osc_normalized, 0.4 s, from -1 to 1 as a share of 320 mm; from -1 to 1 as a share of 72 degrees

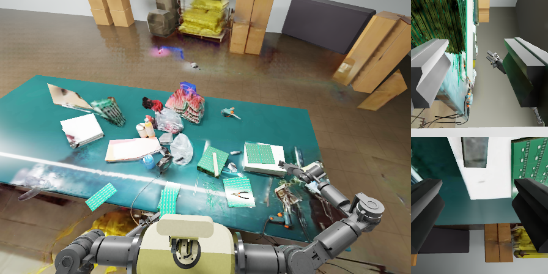R 611 -632 166, 71 -14 -69, 20 98 1, 54. L 227 231 80, 68 -74 1, 0 1 100, 43. Camera -65 -49 1236, 64 1 -77, 5 -100 2

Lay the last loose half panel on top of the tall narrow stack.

[0.000, 0.000, 0.000, 0.000, 0.000, 0.000, -0.44, -0.119, 0.199, 0.168, 0.001, 0.000, 0.000, -0.19]
